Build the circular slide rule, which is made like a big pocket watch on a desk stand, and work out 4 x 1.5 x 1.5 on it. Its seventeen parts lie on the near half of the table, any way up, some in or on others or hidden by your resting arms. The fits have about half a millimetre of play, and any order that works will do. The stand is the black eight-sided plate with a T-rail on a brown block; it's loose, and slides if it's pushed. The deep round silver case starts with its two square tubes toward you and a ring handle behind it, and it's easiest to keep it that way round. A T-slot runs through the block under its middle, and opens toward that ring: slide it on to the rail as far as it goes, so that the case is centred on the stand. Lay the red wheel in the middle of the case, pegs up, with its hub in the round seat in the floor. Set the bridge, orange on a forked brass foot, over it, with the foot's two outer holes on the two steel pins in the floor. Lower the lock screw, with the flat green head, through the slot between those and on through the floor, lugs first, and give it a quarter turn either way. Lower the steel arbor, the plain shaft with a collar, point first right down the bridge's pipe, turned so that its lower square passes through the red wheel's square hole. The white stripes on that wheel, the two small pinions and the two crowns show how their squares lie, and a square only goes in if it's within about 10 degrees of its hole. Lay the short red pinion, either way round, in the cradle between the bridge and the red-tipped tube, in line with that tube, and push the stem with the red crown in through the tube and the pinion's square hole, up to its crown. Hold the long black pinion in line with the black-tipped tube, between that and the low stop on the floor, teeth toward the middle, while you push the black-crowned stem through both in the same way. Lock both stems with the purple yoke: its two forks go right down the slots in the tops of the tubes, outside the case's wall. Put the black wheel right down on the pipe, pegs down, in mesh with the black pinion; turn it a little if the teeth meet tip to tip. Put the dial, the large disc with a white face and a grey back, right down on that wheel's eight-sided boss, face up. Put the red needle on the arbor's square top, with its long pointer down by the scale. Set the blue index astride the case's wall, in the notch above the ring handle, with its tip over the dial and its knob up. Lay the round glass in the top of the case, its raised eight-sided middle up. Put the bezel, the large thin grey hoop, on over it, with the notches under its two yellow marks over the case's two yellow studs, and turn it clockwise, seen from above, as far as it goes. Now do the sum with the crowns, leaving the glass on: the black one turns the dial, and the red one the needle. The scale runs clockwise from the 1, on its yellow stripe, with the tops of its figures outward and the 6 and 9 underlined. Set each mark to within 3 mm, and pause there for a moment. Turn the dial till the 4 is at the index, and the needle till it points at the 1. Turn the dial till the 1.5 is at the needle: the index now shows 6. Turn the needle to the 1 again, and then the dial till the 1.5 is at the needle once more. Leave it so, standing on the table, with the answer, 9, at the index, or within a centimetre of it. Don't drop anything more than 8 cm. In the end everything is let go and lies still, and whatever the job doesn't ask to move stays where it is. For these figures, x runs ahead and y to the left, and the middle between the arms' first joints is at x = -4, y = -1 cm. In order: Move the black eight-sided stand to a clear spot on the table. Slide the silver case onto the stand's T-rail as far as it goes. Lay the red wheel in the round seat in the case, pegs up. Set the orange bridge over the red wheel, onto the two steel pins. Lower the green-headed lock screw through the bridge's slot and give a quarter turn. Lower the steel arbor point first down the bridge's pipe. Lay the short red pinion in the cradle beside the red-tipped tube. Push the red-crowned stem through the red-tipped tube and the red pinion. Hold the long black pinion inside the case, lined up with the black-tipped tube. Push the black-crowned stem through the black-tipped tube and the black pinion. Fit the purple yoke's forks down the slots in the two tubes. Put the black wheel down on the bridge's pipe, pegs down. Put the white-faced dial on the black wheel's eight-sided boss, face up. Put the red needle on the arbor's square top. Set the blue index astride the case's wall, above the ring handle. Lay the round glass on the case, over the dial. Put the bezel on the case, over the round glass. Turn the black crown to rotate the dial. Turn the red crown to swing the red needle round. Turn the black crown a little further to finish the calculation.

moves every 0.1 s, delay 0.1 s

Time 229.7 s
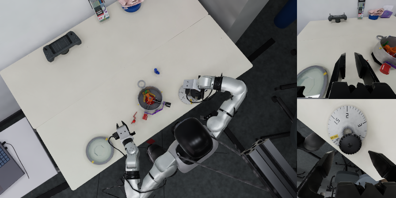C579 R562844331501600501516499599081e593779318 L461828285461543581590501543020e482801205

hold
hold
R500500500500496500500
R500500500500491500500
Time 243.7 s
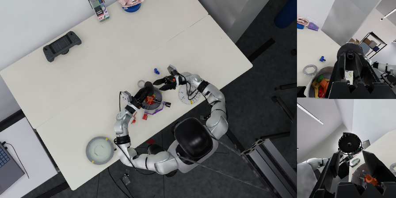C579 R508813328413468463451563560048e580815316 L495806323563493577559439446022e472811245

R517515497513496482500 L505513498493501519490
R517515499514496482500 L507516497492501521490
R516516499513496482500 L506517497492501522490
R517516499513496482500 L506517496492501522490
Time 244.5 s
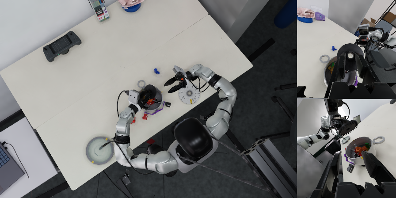C579 R520822327415520451470557576047e590802319 L497813320558536574581466453022e469803246

R518517501514497481500 L502518496492500522490
R519516502514497481500 L502518496492500522490
R519516503514497482500 L501518496491500522490
R520517503514497481500 L501519496491500522490
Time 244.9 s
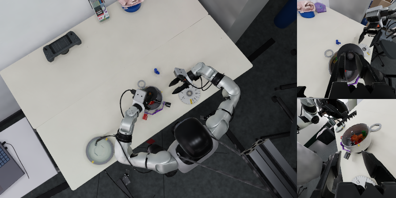C579 R527827327425547453478549584047e592796319 L498818319547555569587483454022e469799249

R520517503514497481500 L501519496492500521490
R520516503515498481500 L500520496492499520490
R521517504515498481500 L500522497494499513490
R521516504515498482500 L499524499497500507490
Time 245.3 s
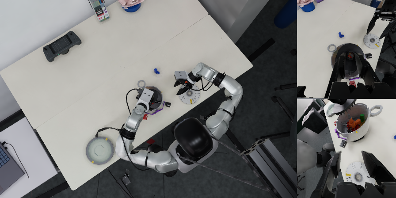C579 R533832328440569460483538591047e593792319 L499823318533570564589499455022e469798253

R521517505514497481500 L498517500
R521516505514497481500 L498508502
R521516505515498481500 L499502502
R522516505515498481500 L499501501
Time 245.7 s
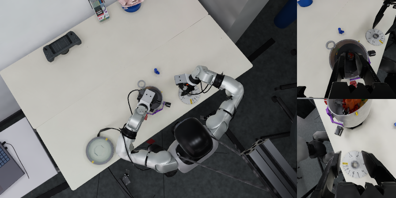C579 R539837328459586470485526595047e593789320 L499827317532571563589500455022e470799253

R522515505515498481500 L499501501
R521514506515498482500 L499501501
R514511504510499488500 L499501501
R513510505509499489500
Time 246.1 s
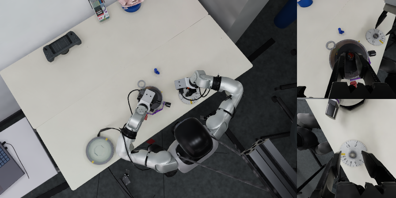C579 R546841328478596483485514598047e591788320 L499827317532571563589500455022e470799253

R512509506509499490500
R512508505510499489500
R510506504508499492500
R508505504507499493500
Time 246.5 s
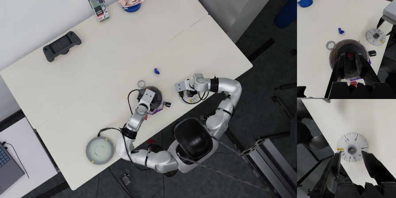C579 R549843328489599491484507598047e590788321 L499827317532571563589500455022e470799253

R508505505506500493500
R508506505507500493500
R508506505507500493500
R507505504506500494500
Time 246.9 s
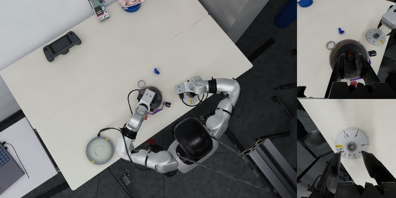C579 R552845329497600497483503598047e588789322 L499827318532571563589500455022e470799253

R504503504504500496500
R502501504
R500500504
R500500504
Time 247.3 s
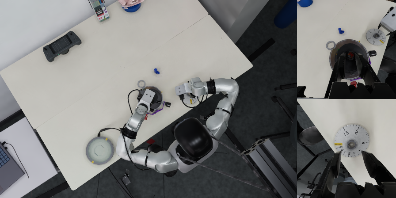C579 R553846329501600499482501598047e587789322 L499827317532571563589500455022e470799253

R500500504
R500500503
hold
hold
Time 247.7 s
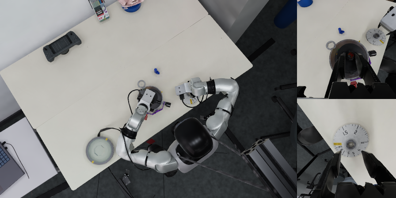C579 R553845330501600500482500598047e587789322 L499827317532571563589500455022e470799253

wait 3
L499502501
L498503502500502500490
L498505502
L498506501
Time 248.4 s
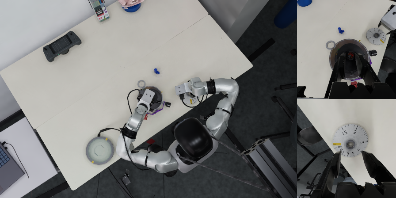C579 R553845330501600501482500598047e587789322 L498829318533571562588500453022e470799253

L499506501
L499506501
L499507501
L500506501
